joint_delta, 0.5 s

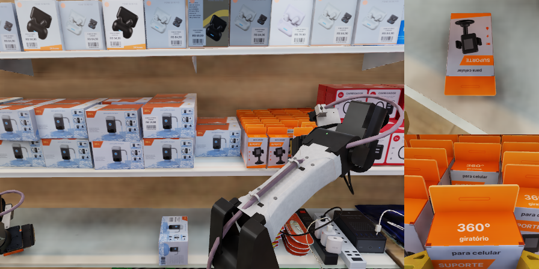R joints -56 85 107 -46 -61 -21, 311 -434 375, 97 12 -19, 13 -99 0, 48. L joints 29 68 45 -16 1 0, 311 404 77, 68 37 -63, 48 -88 0, 86. Camera -321 -173 577, 96 1 -26, 1 -100 0

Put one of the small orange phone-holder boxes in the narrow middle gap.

R517493493510513516457 L500499500500500500501
